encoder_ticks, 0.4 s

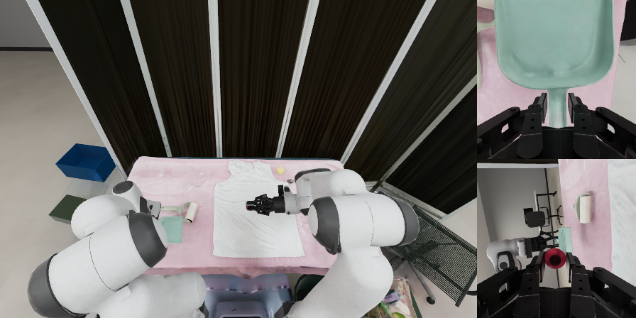R joints 31 6 -31 -149 88 99 -102, 400 -21 211, 3 98 -20, -11 -20 -97, 26. L joints 17 -13 16 -161 6 148 68, 312 444 123, -1 -1 -100, -100 -8 1, 27. Camera -129 33 1085, 69 1 -73, 3 -100 1
2395,2112,1696,354,3045,3170,882,26,2245,1905,2230,216,2113,3728,2826,27

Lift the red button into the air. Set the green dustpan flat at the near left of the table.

2395,2247,1753,439,3140,3049,793,0,2253,1985,2261,181,2117,3858,2880,0
